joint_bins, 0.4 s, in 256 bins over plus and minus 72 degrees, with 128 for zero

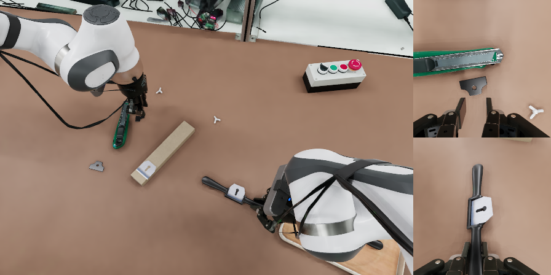R joints 58 26 -8 -129 120 163 -138, 363 -96 16, 16 55 -82, 96 -28 0, 19. L joints -5 35 -20 -108 18 142 -127, 593 285 42, 2 -2 -100, 100 5 2, 31. Camera 158 5 771, 45 8 -89, 17 -98 0

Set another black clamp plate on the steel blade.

128 128 128 128 128 128 128 0 122 128 134 130 122 126 118 91
